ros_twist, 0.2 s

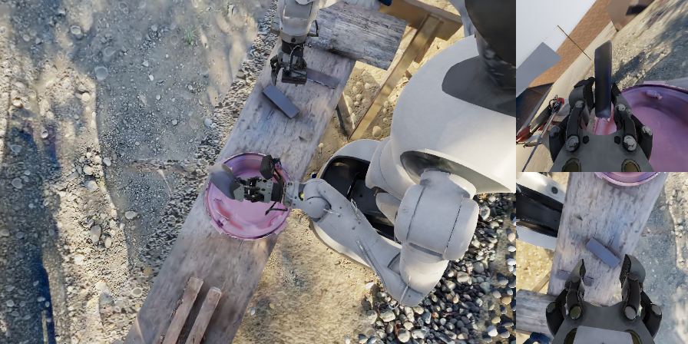R 420 -49 182, -15 46 -88, 94 35 3, 65. L 417 313 175, 96 29 -2, 21 -75 -63, 26. Camera 288 415 1106, 9 -18 -98, -90 -44 0

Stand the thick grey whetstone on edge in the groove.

right_twist: {linear: {x: -0.034, y: -0.048, z: -0.070}, angular: {x: 0.06, y: -0.09, z: 0.85}}
right_gripper: {position: 0.064}
left_twist: {linear: {x: -0.015, y: 0.243, z: -0.016}, angular: {x: -0.82, y: 0.12, z: 0.91}}
left_gripper: {position: 0.000}
